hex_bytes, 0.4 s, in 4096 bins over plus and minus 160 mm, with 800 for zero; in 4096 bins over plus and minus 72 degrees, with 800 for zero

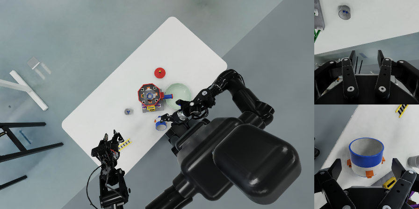R 50 1071 -18, -56 76 -32, -83 -50 26, 86. L -265 899 -72, -25 77 59, -92 0 -39, 47. Camera 1173, -1 99 10, 100 1 0

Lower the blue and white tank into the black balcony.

7F880D833800800800001800800800800800800742
